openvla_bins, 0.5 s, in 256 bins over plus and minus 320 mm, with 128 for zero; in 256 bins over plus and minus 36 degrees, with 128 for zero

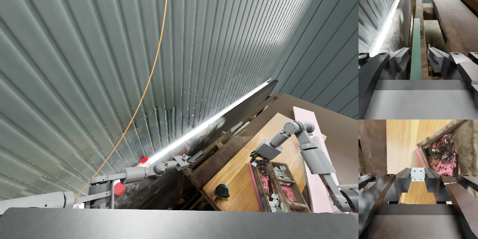R 508 289 819, -7 72 69, 80 45 -39, 27. L 98 322 972, 59 14 79, 63 53 -57, 40. Base. Camera 907, 1 -72 -69

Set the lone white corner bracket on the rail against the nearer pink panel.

75 122 171 123 136 164 54 128 128 128 128 128 128 136 128 128 128
